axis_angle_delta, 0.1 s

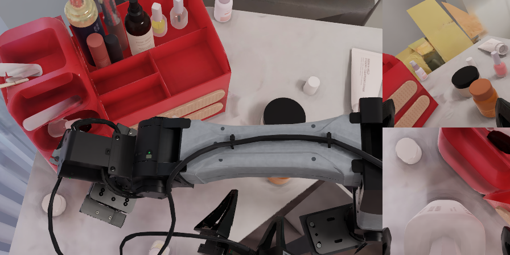R 159 111 129, 23 34 -91, 84 -54 1, 97. L 46 -95 163, 81 -59 -2, -52 -70 -49, 88. Camera -39 24 829, 34 -8 -94, -23 -97 0

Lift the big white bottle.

right position: 0.0 0.0 0.0; rotation: 0.13 0.91 0.39 0.2; gripper: 9.8
left position: 0.0 0.0 0.0; rotation: 0.44 -0.06 -0.90 0.1; gripper: 8.9
